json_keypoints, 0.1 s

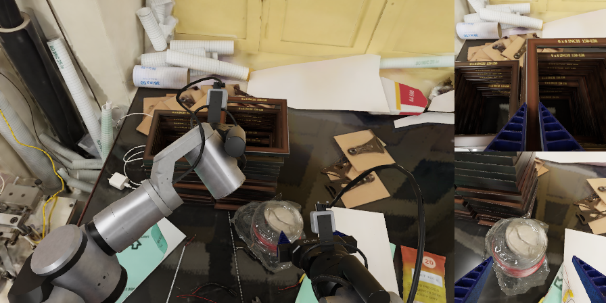R 439 -216 196, 80 14 -59, 15 -99 -3, 103. L 660 -16 292, 79 -4 -61, -5 -100 0, 17. Camera 117 -40 957, 58 1 -81, 2 -100 0
{"right": {"points": [342.9, -232.8, 266.5, 429.0, -155.1, 197.6, 448.1, -277.0, 194.5]}, "left": {"points": [564.9, -10.7, 365.6, 658.6, -34.3, 292.1, 660.6, 2.8, 292.1]}}

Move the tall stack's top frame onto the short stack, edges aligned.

{"left": {"points": [566.0, -1.8, 366.1, 660.2, -19.2, 292.8, 661.5, 5.5, 292.7]}}
